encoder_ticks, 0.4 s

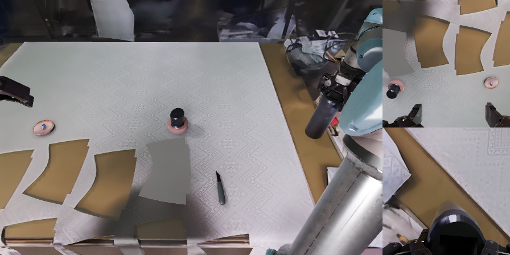R joints 63 -68 85 -107 -89 18, 623 -504 184, 0 0 -100, 71 71 0, 65. L joints 73 -127 113 -103 -82 -14, 369 390 423, 48 -1 -88, 2 100 0, 88. Camera 3 -4 760, 66 1 -75, 1 -100 0
2760,1275,3017,832,1030,2252,65,2874,600,3330,877,1111,1885,88

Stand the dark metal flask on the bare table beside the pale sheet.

2761,1283,3039,803,1030,2253,25,2874,600,3330,877,1111,1885,88
